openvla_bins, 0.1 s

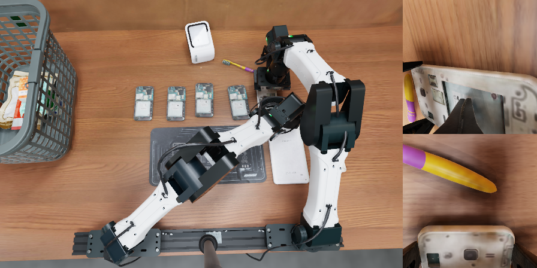R 231 -163 866, 0 24 97, 100 1 0, 69. L 234 -95 840, 22 -38 90, -11 91 41, 0. Camera 783, 0 -32 -95

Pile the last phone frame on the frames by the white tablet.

127 118 117 135 128 128 143 128 128 128 128 128 128 0
